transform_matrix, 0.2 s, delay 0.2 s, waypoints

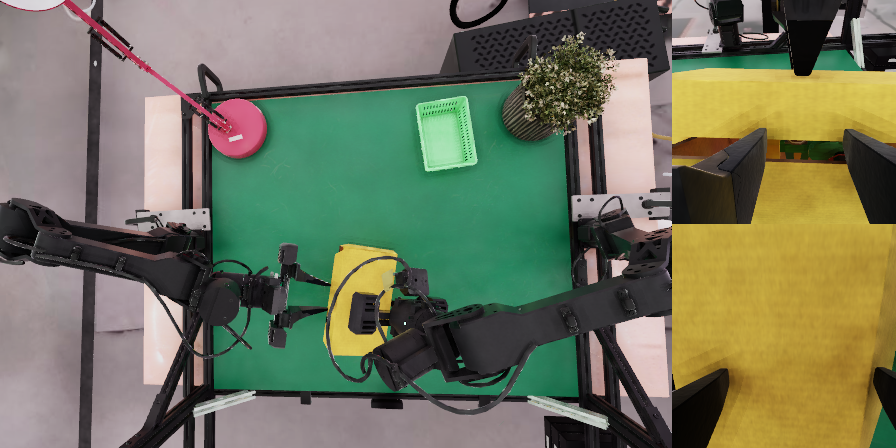R -121 10 201, 9 54 -84, -14 -83 -55, 78. L -104 108 208, -14 -92 -35, -99 15 1, 40. Camera 0 1 854, 4 12 -99, -2 -99 -12
right matrix: 0.986 -0.139 0.095 -0.121 -0.168 -0.825 0.539 0.010 0.003 -0.548 -0.837 0.201; gripper: 0.078
left matrix: -0.046 -0.989 -0.142 -0.104 -0.351 0.149 -0.924 0.108 0.935 0.008 -0.354 0.208; gripper: 0.040

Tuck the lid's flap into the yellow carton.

right matrix: 0.986 -0.139 0.096 -0.121 -0.169 -0.824 0.540 0.011 0.004 -0.549 -0.836 0.198; gripper: 0.079
left matrix: -0.050 -0.989 -0.143 -0.105 -0.347 0.151 -0.926 0.101 0.936 0.004 -0.351 0.194
